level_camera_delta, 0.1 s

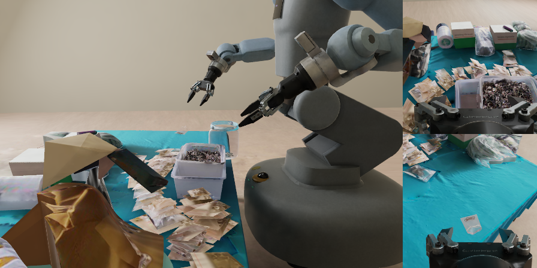R -31 245 1468, -51 73 -46, -71 -5 70, 80. L 94 175 789, -79 59 16, 16 -4 99, 104. Camera 375, 0 26 97, 100 0 0

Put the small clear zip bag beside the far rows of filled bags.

R488526500503487495499
